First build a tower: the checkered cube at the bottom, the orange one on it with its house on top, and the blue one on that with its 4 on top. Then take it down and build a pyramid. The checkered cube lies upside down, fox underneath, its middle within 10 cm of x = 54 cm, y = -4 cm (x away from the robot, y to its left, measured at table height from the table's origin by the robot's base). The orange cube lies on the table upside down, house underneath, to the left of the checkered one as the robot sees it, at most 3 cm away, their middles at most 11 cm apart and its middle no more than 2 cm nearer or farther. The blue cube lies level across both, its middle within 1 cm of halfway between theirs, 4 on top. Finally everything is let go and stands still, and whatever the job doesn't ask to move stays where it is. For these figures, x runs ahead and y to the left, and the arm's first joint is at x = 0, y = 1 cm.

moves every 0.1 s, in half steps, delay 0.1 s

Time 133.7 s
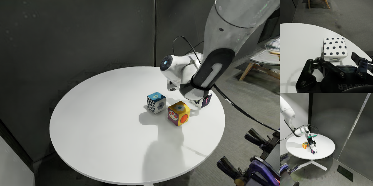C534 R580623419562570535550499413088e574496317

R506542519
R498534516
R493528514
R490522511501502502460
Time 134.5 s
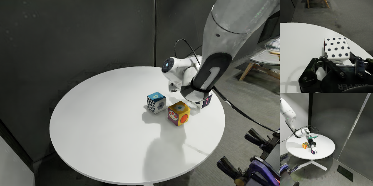C534 R581626421561571534548500413070e574497320

R496478500480496533460
R493472488474496544460
R492472477468496551490
R492472466467494554490
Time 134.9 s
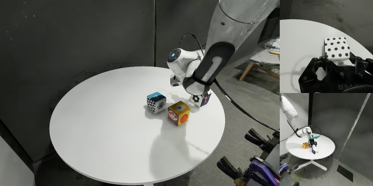C534 R580624424549583528549500413070e581491324

R489474461465494555490
R488476457465492555490
R488480457467492554490
R490482458469492553490
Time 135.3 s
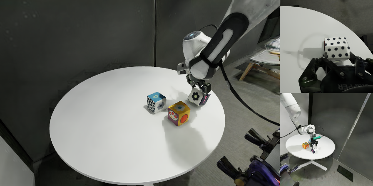C534 R579622421525596514550499413070e596482331

R492484462469492553490
R493484464470490551490
R494486466470490551490
R495488463468490547490
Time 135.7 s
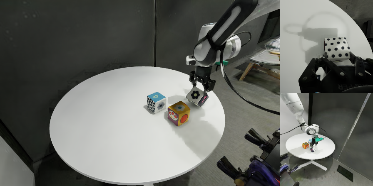C534 R578620420498600500552501414070e609478336

R494488461466490548490
R488490464466490548490
R484492470467490550490
R481498471467490550490
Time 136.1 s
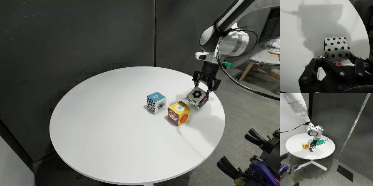C534 R578619416478596486553500415070e618478340

R478506475465490550490
R468516468465490550490
R460522463466490548490
R463522471475492537490
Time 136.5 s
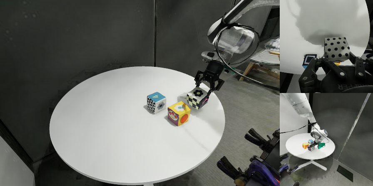C534 R576617412457585470556499417070e626481345

R462524473482492528490e522542540
R464522474487494521490
R464520474490494517490
R471516474491496515490
